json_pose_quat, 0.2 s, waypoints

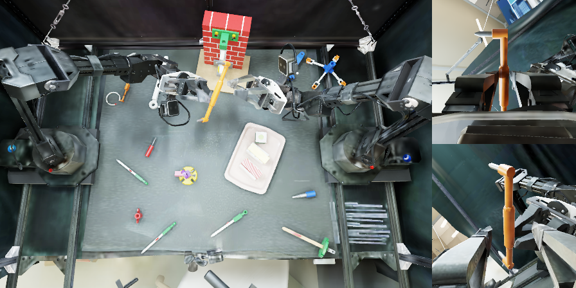R 118 -65 289, 1 89 46, 74 31 -60, 39. L 93 -3 276, -65 -71 28, 35 -60 -71, 14. Camera -165 -10 877, 23 -1 -97, -1 -100 1
{"right": {"position": [0.118, -0.065, 0.289], "rotation": [0.782, -0.476, -0.204, -0.346], "gripper": 0.039}, "left": {"position": [0.093, -0.003, 0.276], "rotation": [0.003, -0.403, -0.446, 0.799], "gripper": 0.014}}

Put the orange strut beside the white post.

{"right": {"position": [0.117, -0.060, 0.293], "rotation": [0.784, -0.474, -0.202, -0.347], "gripper": 0.040}, "left": {"position": [0.095, -0.002, 0.281], "rotation": [0.003, -0.401, -0.442, 0.802], "gripper": 0.000}}
